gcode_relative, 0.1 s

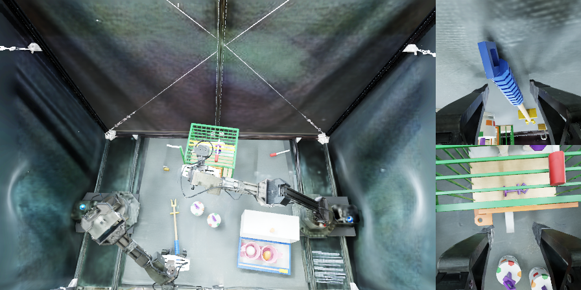R 154 60 200, 45 -9 -89, -15 -99 2, 44. L -162 171 21, 42 -4 -91, 7 100 -1, 50. Camera -216 10 1234, 44 -1 -90, 1 -100 2

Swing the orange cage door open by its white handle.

T1 G91 G1 X0.1 Y0.1 Z-2.0 A-0.2 B0.0 C-0.2 S42.3
